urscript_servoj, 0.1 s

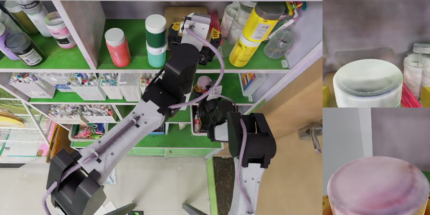R joints -2 147 64 80 -18 -1, 567 -207 347, 96 28 -3, 28 -96 0, 59. L joints -39 123 109 17 -23 1, 538 -114 682, 96 -27 7, -27 -96 0, 79. Camera 134 -22 1044, 42 0 -91, 1 -100 0
servoj([-0.0340, 2.5588, 1.1250, 1.3891, -0.3202, -0.0149]) # right
rq_move(95) # right
servoj([-0.6859, 2.1395, 1.9012, 0.3048, -0.4095, 0.0183]) # left
rq_move(39) # left

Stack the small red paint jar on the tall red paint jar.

servoj([-0.0661, 2.4553, 0.9971, 1.4215, -0.3675, -0.0254]) # right
rq_move(206) # right
servoj([-0.7090, 1.9771, 1.7006, 0.3566, -0.4495, 0.0178]) # left
rq_move(38) # left
